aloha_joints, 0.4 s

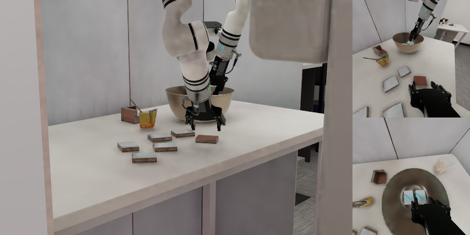R joints 51 80 -149 -74 51 49 66, 457 -258 82, 40 -4 -91, -11 -99 0, 46. L joints -83 -112 44 -96 33 63 22, 261 -8 52, 36 -60 -71, -84 -53 2, 61. Camera -524 913 326, 68 -70 -21, -72 -70 0
[-1.454, -1.952, 0.774, -1.674, 0.568, 1.091, 0.388, 0.98, 0.885, 1.403, -2.607, -1.290, 0.894, 0.859, 1.144, 0.74]

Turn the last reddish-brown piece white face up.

[-1.434, -1.930, 0.749, -1.671, 0.572, 1.068, 0.451, 1.00, 0.885, 1.403, -2.607, -1.290, 0.894, 0.859, 1.144, 0.72]
